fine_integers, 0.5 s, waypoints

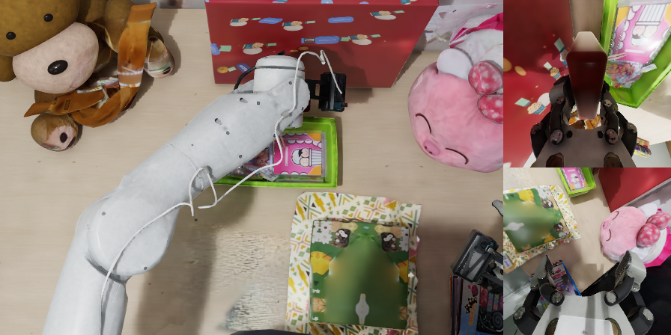R 370 -319 257, 54 45 -71, 84 -36 41, 120. L 607 28 148, 32 2 -95, -95 -6 -32, 41. Camera 189 26 1230, 25 3 -97, 11 -99 0
37038,-31910,25718,-22763,-17566,-11826,11986,60731,2769,14777,-21089,19750,-3311,4051

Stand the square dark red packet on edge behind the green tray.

37036,-31907,25718,-22739,-17578,-11842,12006,60562,2837,12328,-21139,19723,-3230,6834
